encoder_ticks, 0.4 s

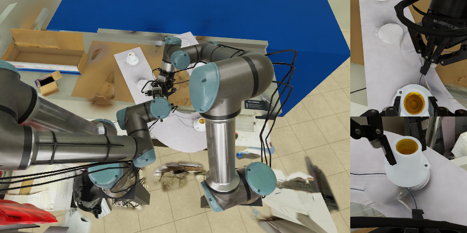R joints 110 -57 92 -100 -71 35, 429 113 30, -48 16 -86, 33 95 0, 1. L joints 21 -109 152 -138 -60 -260, 342 125 82, 48 11 -87, 21 -98 -1, 43. Camera -144 39 942, 46 0 -89, 5 -100 2
3304,1402,3091,905,1235,2452,1,2283,811,3778,483,1360,-911,43

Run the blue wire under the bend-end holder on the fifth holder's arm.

3315,1403,3078,923,1223,2433,0,2269,762,3762,554,1360,-927,4
